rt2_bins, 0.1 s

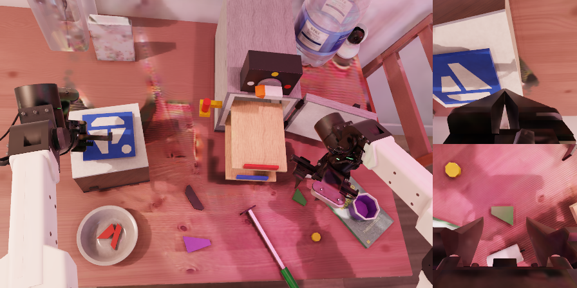R 357 -157 56, -19 14 -97, 55 83 2, 55. L 464 373 149, 46 -2 -89, 5 100 0, 0. Camera 147 201 847, 38 -16 -91, -6 -99 15

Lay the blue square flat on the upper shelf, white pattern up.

0 128 128 127 128 128 128 92 128 128 128 128 128 128 255
